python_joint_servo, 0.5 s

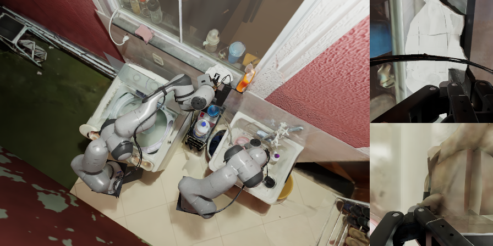R joints -36 44 -13 -126 -47 157 -75, 270 -702 215, -36 -24 -90, -91 30 29, 67. L joints -30 40 -23 -63 48 135 -138, 671 -279 734, 68 -22 -70, -67 22 -71, 10. Camera 162 -201 1899, 19 4 -98, 21 -98 0
right.servo_j([-0.622, 0.766, -0.229, -2.192, -0.814, 2.742, -1.303])
right.gripper.move(0.067)
left.servo_j([-0.530, 0.690, -0.401, -1.095, 0.836, 2.362, -2.415])
left.gripper.move(0.010)

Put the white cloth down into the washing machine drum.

right.servo_j([-0.572, 0.735, -0.323, -2.275, -0.917, 2.917, -1.188])
right.gripper.move(0.020)
left.servo_j([-0.535, 0.620, -0.417, -1.078, 0.776, 2.274, -2.359])
left.gripper.move(0.000)
